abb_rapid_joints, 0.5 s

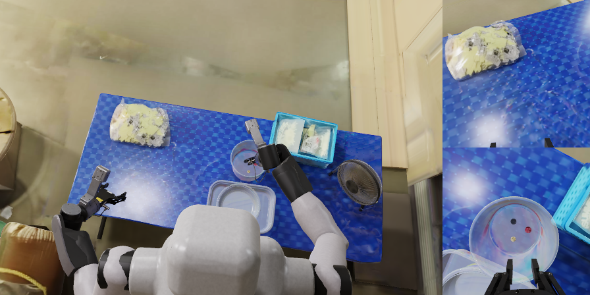R joints 22 19 -40 -80 66 68 -39, 428 -105 167, 21 8 -97, 33 -94 -1, 26. L joints 31 18 -33 -94 14 19 -57, 269 421 174, 53 -22 -82, -41 -91 -1, 70. Camera 16 5 1548, 31 2 -95, 7 -100 0
T_ROB_R: MoveAbsJ [21.7,18.7,-40.5,-80.4,66.1,67.8,-39.4], vmax, fine, tool0;
T_ROB_R: g_MoveTo 26.2;
T_ROB_L: MoveAbsJ [31.3,17.9,-32.6,-94.4,13.7,18.6,-56.9], vmax, fine, tool0;
T_ROB_L: g_MoveTo 70.4;

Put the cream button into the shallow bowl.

T_ROB_R: MoveAbsJ [17.6,13.3,-37.9,-79.6,78.0,63.0,-59.0], vmax, fine, tool0;
T_ROB_R: g_MoveTo 25.9;
